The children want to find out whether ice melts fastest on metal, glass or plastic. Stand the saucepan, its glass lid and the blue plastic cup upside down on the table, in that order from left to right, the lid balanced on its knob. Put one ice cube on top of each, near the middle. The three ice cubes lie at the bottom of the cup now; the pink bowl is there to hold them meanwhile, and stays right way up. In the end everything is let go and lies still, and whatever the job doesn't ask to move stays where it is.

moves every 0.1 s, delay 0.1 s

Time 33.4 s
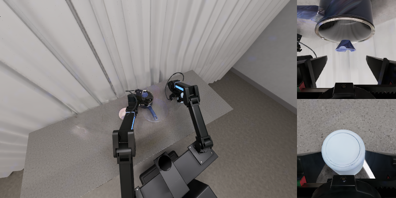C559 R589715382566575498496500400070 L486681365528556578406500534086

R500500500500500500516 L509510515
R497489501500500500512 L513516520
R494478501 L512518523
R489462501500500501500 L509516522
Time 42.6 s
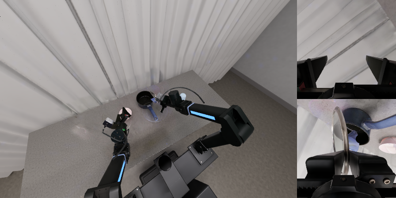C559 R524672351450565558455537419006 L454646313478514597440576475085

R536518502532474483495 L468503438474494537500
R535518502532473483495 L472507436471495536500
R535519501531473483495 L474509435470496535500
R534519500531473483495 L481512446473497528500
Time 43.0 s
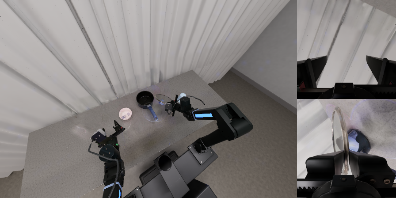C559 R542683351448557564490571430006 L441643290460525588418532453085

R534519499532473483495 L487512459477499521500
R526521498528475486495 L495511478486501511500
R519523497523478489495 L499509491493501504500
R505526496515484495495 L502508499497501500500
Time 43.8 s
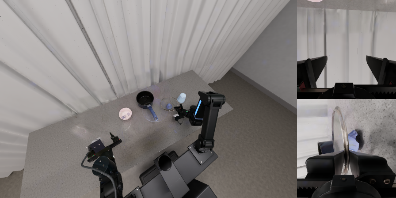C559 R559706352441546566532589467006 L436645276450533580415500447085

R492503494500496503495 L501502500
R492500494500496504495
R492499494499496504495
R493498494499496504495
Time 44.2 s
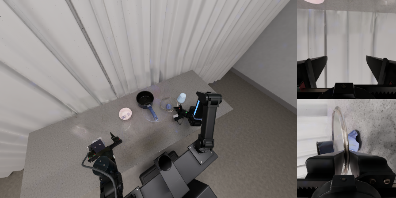C559 R559708352440544567532590469006 L437646276451534580415500448085

R493498493498496504495
R492498493498496504495
R492498493498496503495
R494499494499497503495
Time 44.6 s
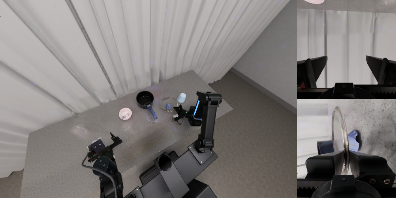C559 R559708352439544566531590469006 L437646276451534580415500448085

R496500496
R498500498
hold
hold
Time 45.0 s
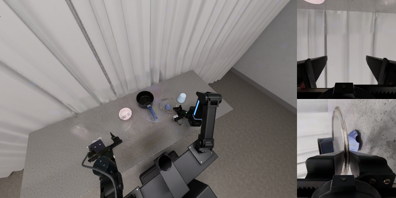C559 R557708351437543564530590469006 L437646276451534580415500448085

hold
hold
hold
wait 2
R500500500500500500515
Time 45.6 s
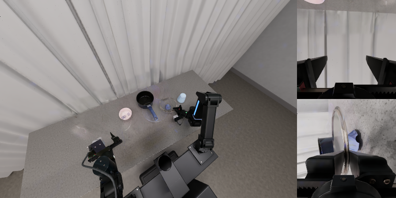C559 R557708351437543564530590469006 L437646276451534580415500448085

R500500500500500500515
R501501500499500500511
R502504500498502499500
R502504500
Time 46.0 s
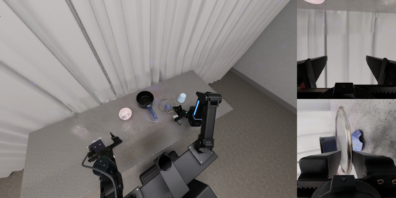C559 R557707351435541564530591471020 L437646276451534580415500448085

R502503500
R502503500
R502502500499501499520
R501502500499500499520
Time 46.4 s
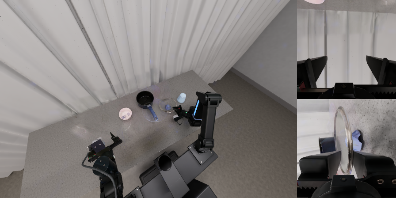C559 R557707351436542565530591470023 L437646276451534580415500448085

R501501499499500500513
hold
hold
hold
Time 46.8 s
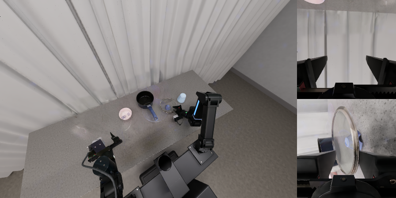C559 R557708351437543564530590469040 L437646276451534580415500448085

hold
R506499494
R512498488
R516492482
R517485478
R508471482498500501505
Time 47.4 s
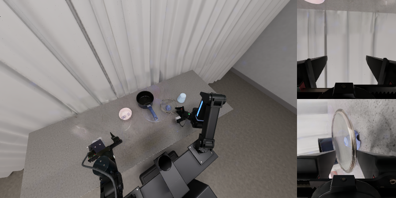C559 R563706346438543565530590469040 L437646276451534580415500448085

R497459488496501502505
R482472493484508507505
R473493494471516512500
R467506494464524516500
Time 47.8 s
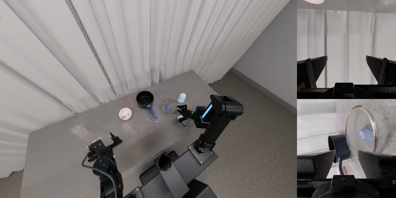C559 R560692343438545565524589461046 L437646276451534580415500448085

R466508495464529517500
R464505495467533518506
R463502494471535518506
R463499490475537520506
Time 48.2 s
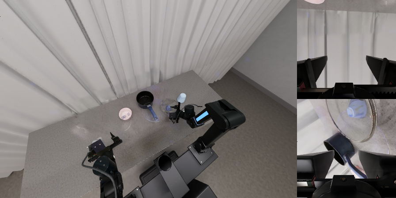C559 R544693340447559561490567427050 L437646276451534580415500448085

R464497489478538521500
R464493486483539524500
R463490484487539527500
R464487481490538530500
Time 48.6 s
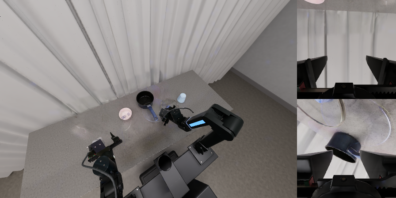C559 R529691334458563565445539426054 L437646276451534580415500448085

R466484481493537533500
R474486484495530528500
R482488488497523523500
R492493496499514513500
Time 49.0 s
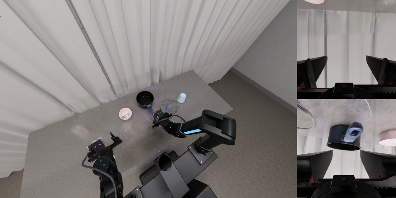C559 R516687325463556574413508451054 L437646276451534580415500448085

R498496501501508506500
R501497504501504501500
R500496503
R500496503
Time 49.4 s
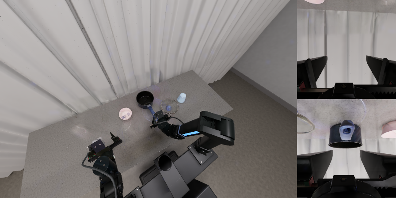C559 R515687324465554576409500458054 L437646276451534580415500448085

R500497503
R500498503
R500499502
hold
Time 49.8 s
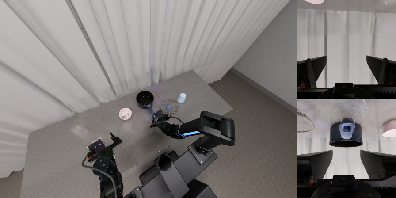C559 R515686325466554577409500459054 L437646276451534580415500448085

hold
hold
R497510505
R495520511
R492526514
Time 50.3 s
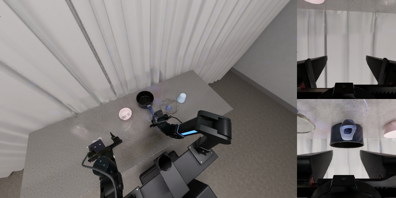C559 R515689326467554577408501460054 L437646276451534580415500448085

R489526515
R490520511501498503500
R492513507501498502500
R494505503501498502460
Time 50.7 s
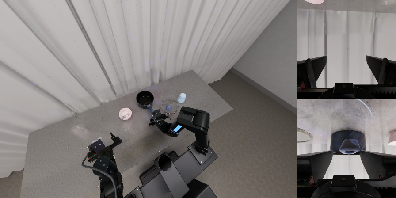C559 R513698331468554578408501461054 L437646276451534580415500448085

R496501501500498501460
R498500499500499501460
R499500499500499500472
R499500499500499500472
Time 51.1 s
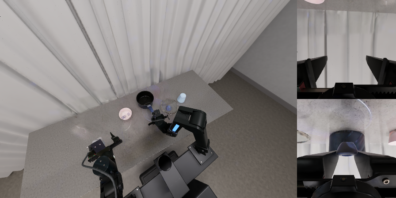C559 R512699332467553578408500460029 L437646276451534580415500448085

R499500499500499500472
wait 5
R498487502498499500490
R496474505496499499490
R495458509494500498490
R494446514494501498490
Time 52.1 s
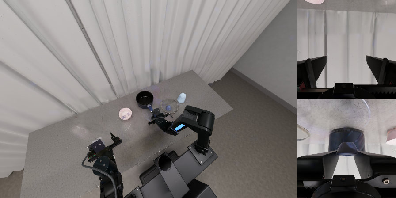C559 R512694332466558574409500458029 L437646276451534580415500448085

R493439518495503498490
R494440520494503497490
R494442523494503497490
R493442526494503497490
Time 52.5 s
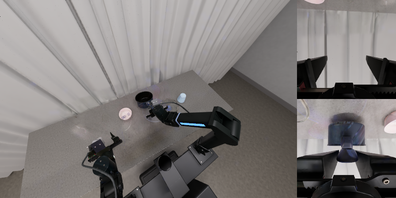C559 R508675337468567567410500457029 L437646276451534580415500448085

R491442527494502497490
R491443527494502497490
R498450509491499495490
R505454491488497494490
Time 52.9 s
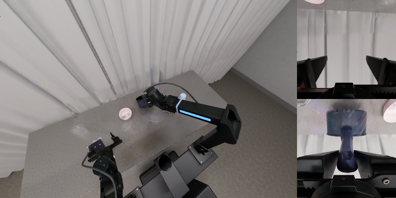C559 R505657345473577558410500457029 L437646276451534580415500448085

R511465473485494492490
R514474465484493491490
R517486459484492489490
R517491457484492488490
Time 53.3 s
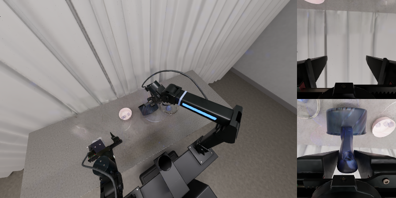C559 R509648334479590537414501448029 L437646276451534580415500448085

R516494458484492489490
R516494459484492489490
R512501471489494492490
R509508482493497495490
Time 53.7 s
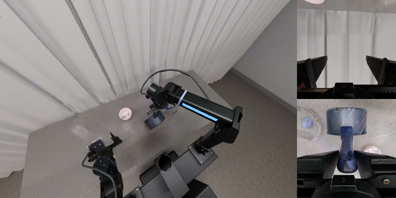C559 R514649318490598514421500438029 L437646276451534580415500448085

R505511495
R502510500
R501507501
R501508501
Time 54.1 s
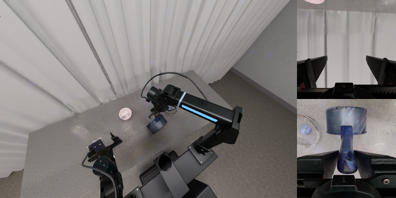C559 R515652315491599511423500437029 L437646276451534580415500448085

R503507499
R504507498499501497490
R505506497498501497490
R506506497498501497490
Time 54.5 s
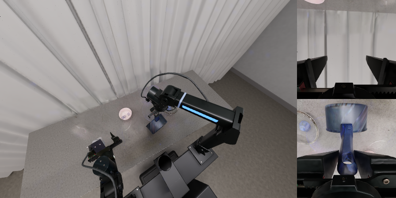C559 R514652316489598513423500437029 L437646276451534580415500448085

R506506496498501496490
R506506496497501496490
R506506496497501496490
R506505496497501496490
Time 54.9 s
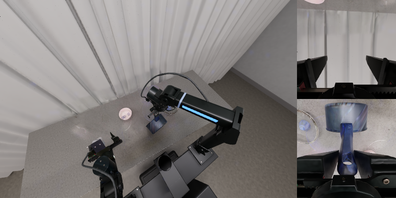C559 R514652316489598514423500437029 L437646276451534580415500448085

R507505496497501496490
R507505495497501497490
R507505495498501497490
R507506495497501496490
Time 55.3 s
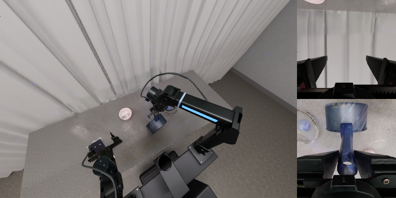C559 R514652316489598514423500437029 L437646276451534580415500448085

R506505496497501496490
R506505496497501496490
R507505495497501496490
R507505495497501497490
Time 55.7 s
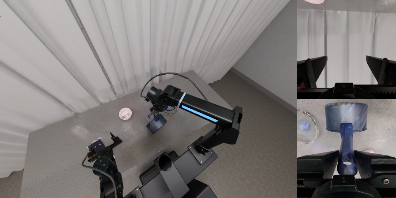C559 R514652317489598514423500437029 L437646276451534580415500448085

R507505495497501497490
R502505501497501496490
R497505506497501496490
R495504509498501497490
R495503509498501497490
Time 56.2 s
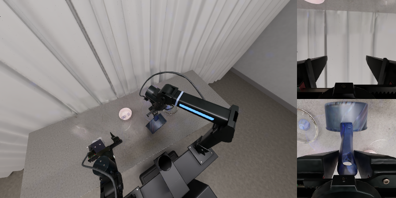C559 R512652318490599513423500437029 L437646276451534580415500448085

R499502505498501498516
R502501501499500498516
R504501499499500498514
R503499500
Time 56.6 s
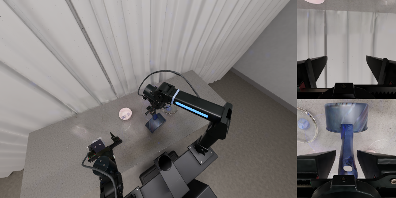C559 R511654320491599511423500437043 L437646276451534580415500448085

R502498500
R502498500
R502498500
R499498502508501506500
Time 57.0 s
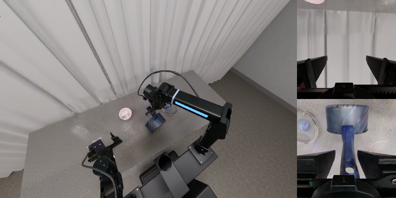C559 R511654320493599510423501436044 L437646276451534580415500448085

R496499504515501513500
R492500507525501520500
R489502510531501525500
R489503511532502527500
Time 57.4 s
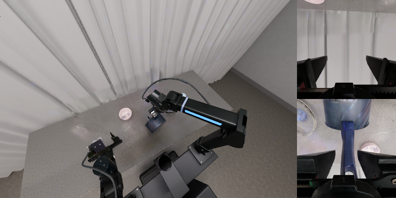C559 R512656319477593529423501436044 L437646276451534580415500448085

R488502512532502527500
R489503511529501525500
R491502510528501524500
R492501508525501522500
